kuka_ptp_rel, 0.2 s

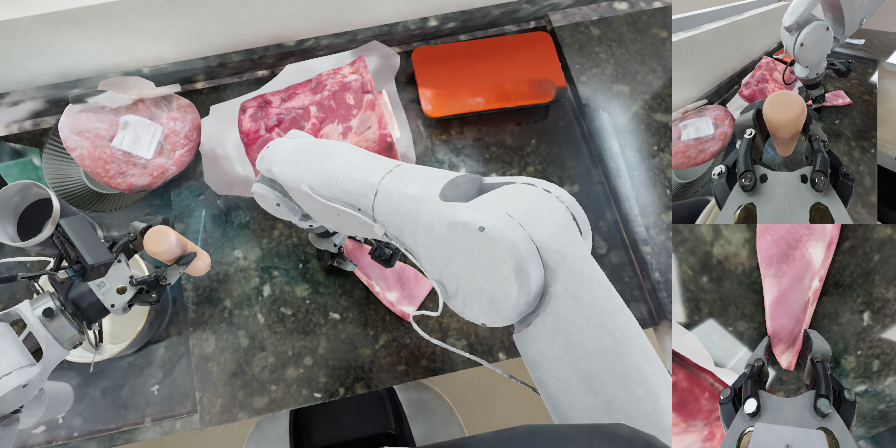R joints -163 106 117 -57 -128 1 -72, 387 -62 12, -28 -30 -91, -74 67 1, 41. L joints 89 -32 -82 -112 37 -38 -7, 406 175 208, 48 -86 -20, -87 -49 0, 45. Camera 212 1 845, 26 -6 -96, -21 -98 0

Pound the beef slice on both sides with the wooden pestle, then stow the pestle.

R: PTP_REL {A1 1.18, A2 -0.50, A3 0.26, A4 -1.23, A5 0.35, A6 -0.28, A7 -0.04}
R: GRIP(33.9)
L: GRIP(0.0)
